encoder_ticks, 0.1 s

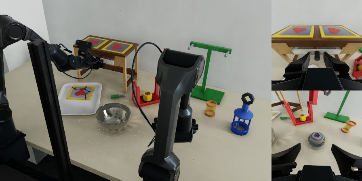R joints 1 103 -14 -29 -54 5, 319 -232 50, 77 34 -55, 40 -92 -1, 99. L joints -21 104 -48 -39 -35 25, 465 202 154, 93 3 -38, 3 -100 -1, 43. Camera -442 -448 706, 75 37 -54, 44 -90 0
2055,3219,1892,1717,1438,2101,99,1807,3226,1507,1600,1655,2337,43

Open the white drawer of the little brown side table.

2055,3219,1892,1717,1438,2101,99,1807,3226,1507,1601,1656,2336,42
